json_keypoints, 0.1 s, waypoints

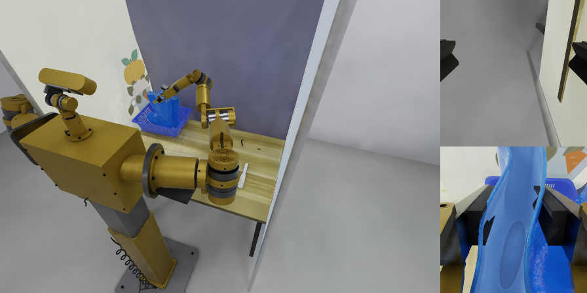R 570 165 290, 13 80 -59, 99 -6 14, 34. L 344 487 164, -2 0 -100, 0 -100 0, 91. Camera -390 -581 995, 68 24 -69, 33 -94 0
{"right": {"points": [554.0, 69.7, 360.9, 543.1, 166.7, 286.1, 596.0, 163.5, 293.4]}, "left": {"points": [347.1, 486.6, 284.3, 344.4, 431.1, 164.3, 344.2, 542.1, 164.3]}}

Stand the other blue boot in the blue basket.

{"right": {"points": [553.5, 69.5, 346.3, 558.7, 165.9, 274.3, 578.5, 164.7, 276.9]}, "left": {"points": [347.1, 486.5, 284.3, 344.4, 430.9, 164.3, 344.3, 541.9, 164.3]}}
